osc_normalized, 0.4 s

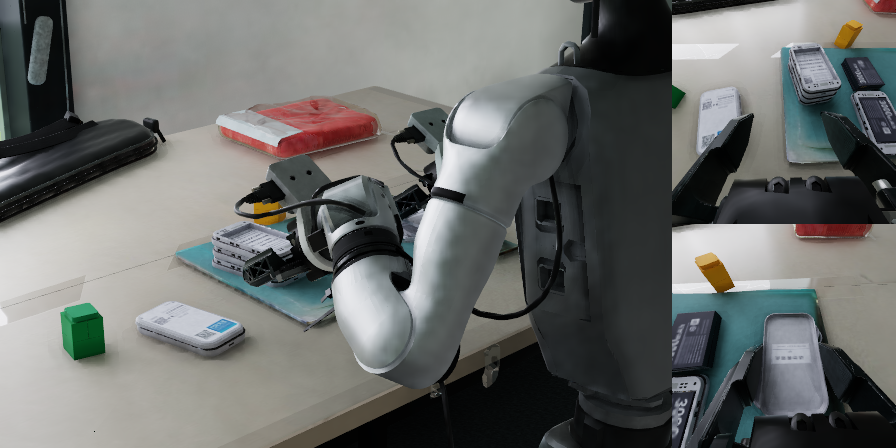R 362 -110 30, 80 -1 -60, -1 -100 -1, 59. L 278 157 58, 83 -3 -55, 0 -100 5, 74. Camera -626 849 550, 71 -60 -37, -65 -76 0

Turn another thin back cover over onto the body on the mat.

[-0.021, 0.059, 0.133, 0.348, -0.051, 0.048, -0.17, 0.029, -0.166, 0.093, -0.428, -0.053, -0.055, -0.83]
